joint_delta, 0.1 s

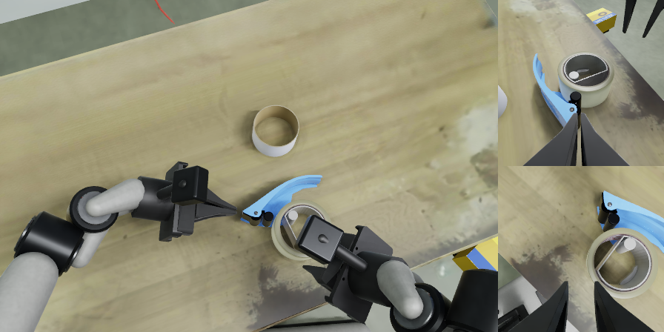R joints -1 29 -45 -149 17 88 -1, 309 49 122, 28 49 -82, 85 -52 -2, 21. L joints -24 64 -42 -91 35 -24 -72, 392 166 106, -10 -90 -42, -99 10 2, 3. Camera 252 166 726, 32 -5 -95, -7 -100 4

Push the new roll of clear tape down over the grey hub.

R489518504498551486536501 L497508507500505487496499
